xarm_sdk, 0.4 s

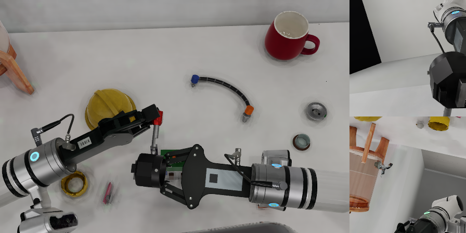R 264 28 241, 23 97 0, -94 22 -27, 18. L 332 24 291, 25 -94 25, 22 -20 -96, 14. Camera 98 21 775, 43 -5 -90, -12 -99 0
right.set_servo_cartesian([264.4, 28.3, 241.1, -90.8, 74.5, -14.3])
right.set_gripper_position(247)
left.set_servo_cartesian([332.3, 23.6, 291.1, -75.4, 9.1, -162.9])
left.set_gripper_position(199)

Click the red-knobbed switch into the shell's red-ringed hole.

right.set_servo_cartesian([264.0, 28.4, 241.2, -91.0, 74.5, -14.4])
right.set_gripper_position(62)
left.set_servo_cartesian([329.8, 24.5, 290.3, -75.5, 9.1, -162.9])
left.set_gripper_position(0)
